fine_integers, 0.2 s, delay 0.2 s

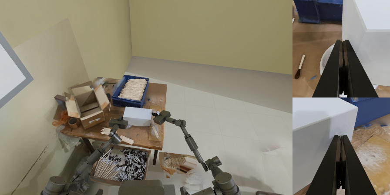R 733 -113 132, 65 63 -43, 70 -72 0, 0. L 686 182 130, 85 -16 -51, -18 -98 0, 0. Camera -118 -5 1234, 70 -3 -71, -3 -100 2
73263,-11278,13179,-21869,-8870,-13842,0,68604,18212,13028,26387,-2397,15067,0

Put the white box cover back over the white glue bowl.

73158,-2217,12501,-21540,-9168,-13688,32,67643,26880,12143,26534,-1962,15080,0
